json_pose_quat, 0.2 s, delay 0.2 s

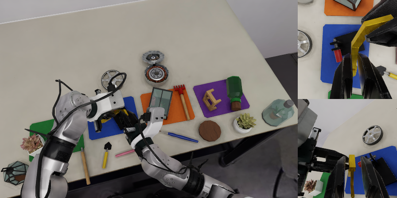R 345 74 137, 94 32 -9, 19 -74 -64, 23. L 364 112 115, 20 -45 -87, -98 -9 -18, 8. Camera 68 60 712, 47 -10 -88, -20 -98 0
{"right": {"position": [0.345, 0.074, 0.137], "rotation": [0.330, -0.726, 0.139, -0.586], "gripper": 0.023}, "left": {"position": [0.364, 0.112, 0.115], "rotation": [0.099, 0.700, -0.666, 0.236], "gripper": 0.008}}

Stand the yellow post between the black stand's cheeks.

{"right": {"position": [0.347, 0.075, 0.139], "rotation": [0.334, -0.725, 0.142, -0.585], "gripper": 0.000}, "left": {"rotation": [0.098, 0.700, -0.667, 0.237], "gripper": 0.000}}
